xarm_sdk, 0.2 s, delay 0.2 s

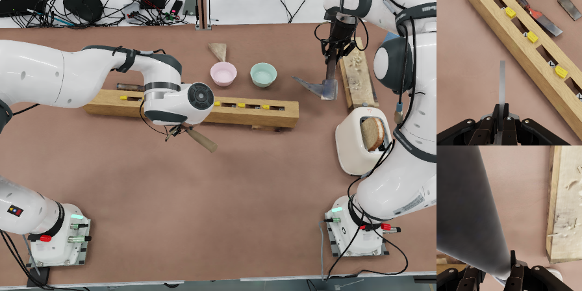R 598 -518 170, -26 3 -97, -8 -100 -1, 35. L 313 87 168, 30 24 -92, 72 -69 5, 10. Camera -200 -24 1073, 43 -2 -90, -3 -100 1
right.set_servo_cartesian([597.8, -517.9, 170.0, -179.3, 14.9, -4.1])
right.set_gripper_position(332)
left.set_servo_cartesian([312.6, 86.8, 167.8, 176.6, -22.6, 47.7])
left.set_gripper_position(94)

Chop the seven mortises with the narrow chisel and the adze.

right.set_servo_cartesian([587.5, -527.3, 124.0, -180.2, 17.9, -4.2])
right.set_gripper_position(0)
left.set_servo_cartesian([283.6, 56.9, 121.4, 180.3, -35.2, 41.0])
left.set_gripper_position(2)
